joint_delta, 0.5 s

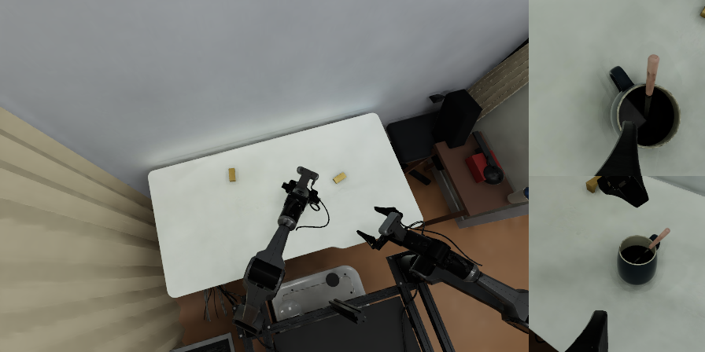R joints 34 39 -21 -2 21 3, 190 -168 342, 67 47 -58, 56 -83 -3, 99. L joints -38 114 -83 0 33 3, 380 -9 247, 35 -35 -87, -67 -74 3, 59. Camera 134 215 1360, 29 -8 -95, -28 -96 0

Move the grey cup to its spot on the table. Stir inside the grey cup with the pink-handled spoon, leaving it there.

R500500500500500500501 L500494505500500500501
